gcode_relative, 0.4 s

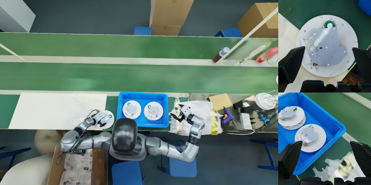R 226 -303 228, 54 60 -59, 73 -68 -2, 82. L 149 238 64, 29 -37 -88, -77 -64 2, 81. Camera 50 -43 1041, 33 0 -94, 6 -100 2

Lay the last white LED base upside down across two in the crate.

T2 G91 G1 X-16.5 Y8.1 Z-9.8 A-6.1 B-5.0 C9.9 S81.8
